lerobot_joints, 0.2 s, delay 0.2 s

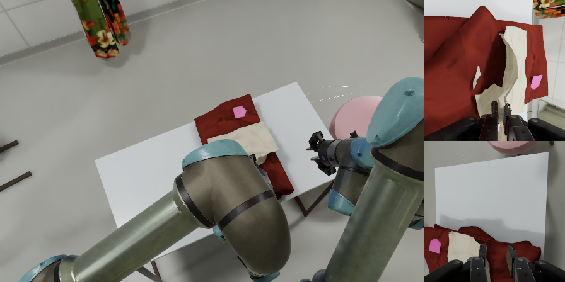R joints 67 -47 135 -197 -73 -130, 524 -298 236, 39 14 -91, -86 -31 -42, 30. L joints 27 -21 106 -202 -53 27, 537 -116 142, 70 -5 -71, 71 17 68, 9. Camera 74 52 1335, 42 -3 -91, -6 -100 0
{"right_j1.pos": 66.6, "right_j2.pos": -47.4, "right_j3.pos": 134.8, "right_j4.pos": -196.7, "right_j5.pos": -73.4, "right_j6.pos": -129.8, "right_grip.pos": 34, "left_j1.pos": 26.6, "left_j2.pos": -21.4, "left_j3.pos": 106.2, "left_j4.pos": -201.5, "left_j5.pos": -53.2, "left_j6.pos": 27.5, "left_grip.pos": 10}

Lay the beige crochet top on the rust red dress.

{"right_j1.pos": 66.6, "right_j2.pos": -47.4, "right_j3.pos": 134.8, "right_j4.pos": -196.7, "right_j5.pos": -73.4, "right_j6.pos": -129.8, "right_grip.pos": 34, "left_j1.pos": 26.1, "left_j2.pos": -20.0, "left_j3.pos": 105.6, "left_j4.pos": -202.4, "left_j5.pos": -52.0, "left_j6.pos": 27.6, "left_grip.pos": 0}
